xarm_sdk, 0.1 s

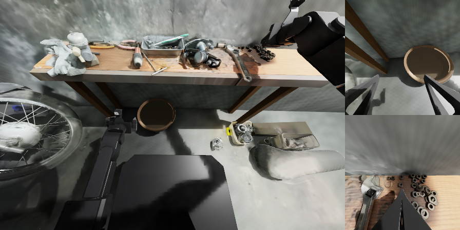R 731 -396 64, 82 -1 -57, -1 -100 0, 0. L 477 280 -233, 86 11 -51, 2 -98 -17, 99. Base. Camera 218 21 267, 50 -2 -87, 0 -100 3
right.set_servo_cartesian([731.3, -396.0, 64.5, 179.9, -55.3, -0.3])
right.set_gripper_position(0)
left.set_servo_cartesian([476.6, 280.4, -233.4, -161.0, -57.6, -15.2])
left.set_gripper_position(840)
base.move(0.0, 0.0, 0.0)

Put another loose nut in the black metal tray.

right.set_servo_cartesian([723.2, -402.4, 54.3, 180.7, -51.0, -3.4])
right.set_gripper_position(289)
